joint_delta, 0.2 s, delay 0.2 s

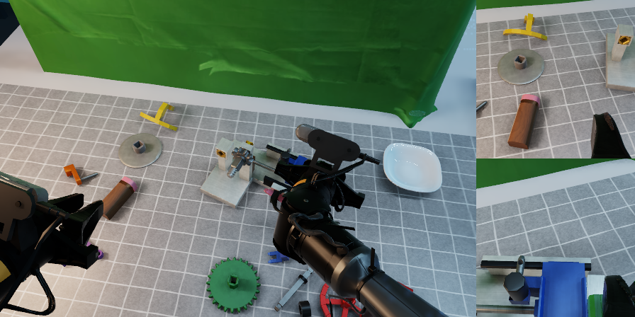R joints 38 108 -80 -63 48 98, 450 -109 150, 78 -26 -56, -31 -95 1, 11. L joints -12 45 -41 0 30 -2, 270 235 243, 84 -18 -52, -21 -98 0, 27. Camera 93 -7 661, 57 9 -82, 16 -99 0

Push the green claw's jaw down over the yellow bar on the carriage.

R499504497498505496489 L506499503503517512499
